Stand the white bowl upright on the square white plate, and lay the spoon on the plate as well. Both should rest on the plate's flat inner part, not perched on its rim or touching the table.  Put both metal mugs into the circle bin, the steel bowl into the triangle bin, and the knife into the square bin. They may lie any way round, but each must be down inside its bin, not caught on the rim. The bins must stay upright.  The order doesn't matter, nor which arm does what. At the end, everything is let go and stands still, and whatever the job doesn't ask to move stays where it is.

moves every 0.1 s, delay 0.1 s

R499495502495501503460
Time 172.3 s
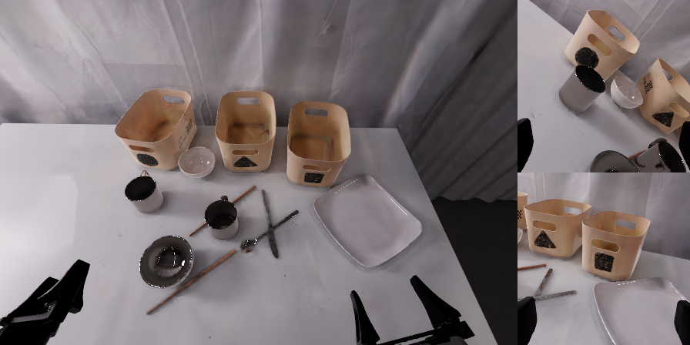C553 R551613271481514597597490521100 L416613277502521598581442510100

R498489504490501507460
R493480512480503514460
R490473519473505520464
R484473531466509524477
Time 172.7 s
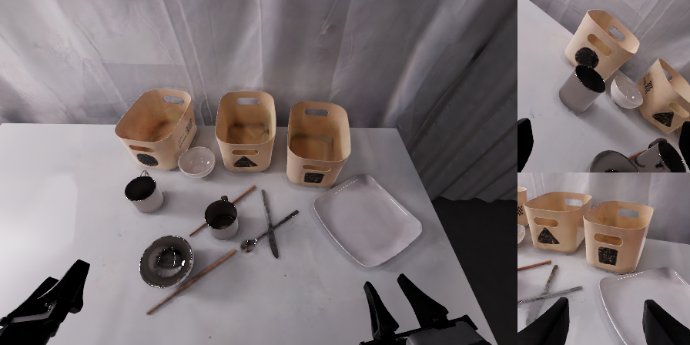C553 R549607274480529594598504519038 L416613277502521598581442510100

R480476539463512525492
R475487549461516524500
R472496555460518521500
R469510559460521517500
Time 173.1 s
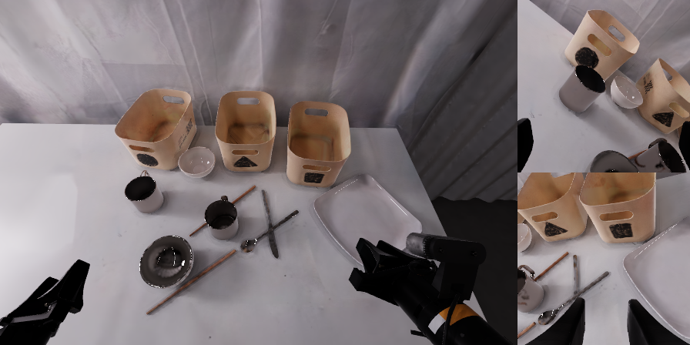C553 R542599290481561577593536494030 L416613277502521598581442510100

R465521561460522515500
R462536557462524513500
R462545554464525510500
R464554545467525507500
